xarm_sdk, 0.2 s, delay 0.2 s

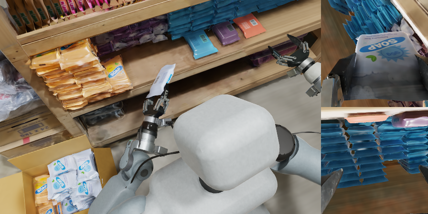R 320 -546 655, 99 10 -1, -10 99 1, 101. L 377 -64 628, 71 -69 13, 53 41 -74, 69. Camera -57 180 1458, 39 -22 -90, -49 -87 0
right.set_servo_cartesian([320.4, -545.7, 655.1, 126.7, 89.4, 132.5])
right.set_gripper_position(843)
left.set_servo_cartesian([377.1, -63.6, 628.3, -79.8, 41.1, -127.2])
left.set_gripper_position(577)

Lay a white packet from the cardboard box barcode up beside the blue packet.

right.set_servo_cartesian([320.4, -545.5, 654.9, 129.7, 89.5, 135.5])
right.set_gripper_position(850)
left.set_servo_cartesian([400.6, -81.7, 633.6, -81.1, 69.0, -123.6])
left.set_gripper_position(234)
